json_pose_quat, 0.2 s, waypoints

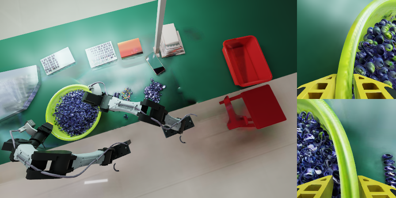R 368 199 95, 52 35 -78, 13 -93 -34, 26. L 307 520 94, 66 -23 -72, 22 -85 48, 16. Camera 65 -40 956, 19 -8 -98, -37 -93 0
{"right": {"position": [0.368, 0.199, 0.095], "rotation": [0.184, -0.942, -0.012, -0.280], "gripper": 0.026}, "left": {"position": [0.307, 0.520, 0.094], "rotation": [0.194, 0.906, 0.192, 0.322], "gripper": 0.016}}

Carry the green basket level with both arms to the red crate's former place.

{"right": {"position": [0.376, 0.200, 0.128], "rotation": [0.190, -0.931, -0.010, -0.312], "gripper": 0.000}, "left": {"position": [0.316, 0.522, 0.123], "rotation": [0.188, 0.898, 0.180, 0.355], "gripper": 0.000}}
